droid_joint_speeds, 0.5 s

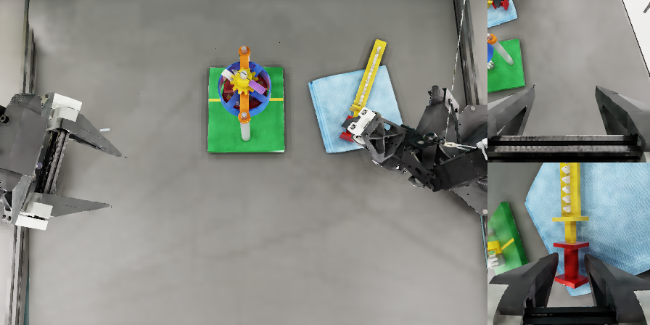R joints 18 3 69 87 -43 47, 65 -203 28, 56 46 -69, -32 -64 -70, 23. L joints -13 -42 42 0 42 -1, -64 171 280, -16 -73 -66, -98 20 2, 60. Camera -152 -14 805, 20 2 -98, -1 -100 -3

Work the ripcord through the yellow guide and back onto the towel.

[0.13, -0.15, 0.04, 0.20, -0.04, -0.14, 0.63, 0.00, 0.00, 0.00, 0.00, 0.00, 0.00, 0.03]
